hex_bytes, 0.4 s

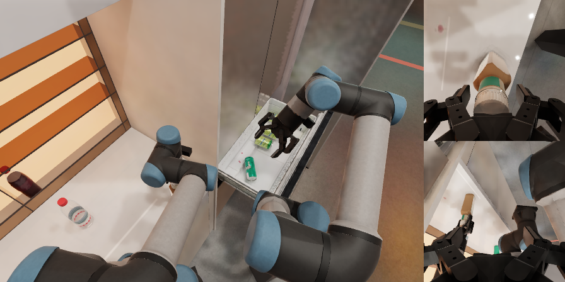R 182 667 488, -54 79 -29, 51 3 -86, 85. L -148 890 463, -3 100 -8, 94 0 -33, 65. Camera 1313, 0 79 61, 100 0 0

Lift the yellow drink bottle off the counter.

7D88227FE8027D28310038068017FF8007F9805F6D
